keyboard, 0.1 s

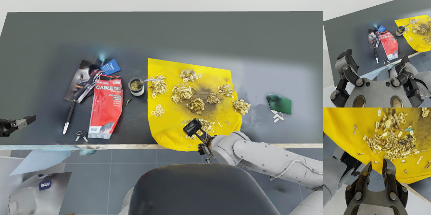R 174 833 109, -17 97 20, 75 0 66, 30. L -420 539 173, 31 56 77, 93 -2 -37, 121. Camera 847, 0 95 31, 100 0 0

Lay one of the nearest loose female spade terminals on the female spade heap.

R> f1 x1
